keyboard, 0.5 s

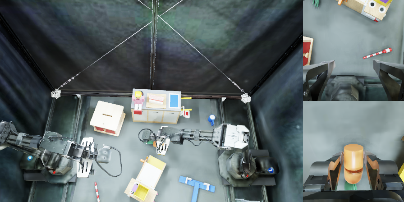R 96 1215 320, 4 100 -1, -21 0 -98, 35. L -218 960 181, 25 97 -1, -2 -1 -100, 65. Camera 1245, 2 90 44, 100 -2 0

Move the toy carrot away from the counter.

R> d63 r27 s21 q1 x35 L> f2 s1
